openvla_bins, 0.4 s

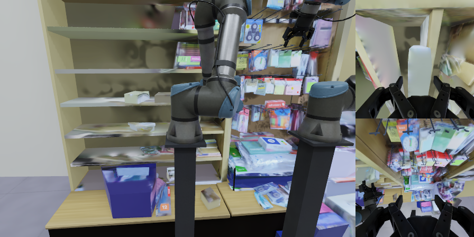R 663 -414 1029, -1 72 69, 100 0 2, 88. L 198 -143 1227, -37 -24 90, 0 97 26, 87. Camera 887, 0 -97 -25

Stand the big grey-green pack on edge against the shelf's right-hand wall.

128 128 128 128 128 128 255 125 127 135 128 128 128 253
